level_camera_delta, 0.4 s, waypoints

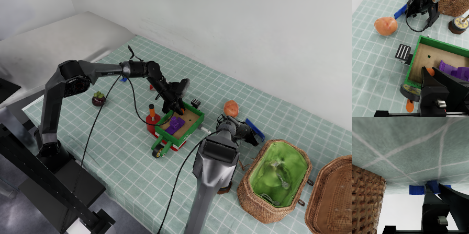R 308 807 548, 61 71 36, -52 0 86, 25. L 18 727 607, 54 82 -20, -36 1 -93, 16. Camera 826, 0 79 62, 100 1 0

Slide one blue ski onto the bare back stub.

R495446492507514512489 L500500500500500500491
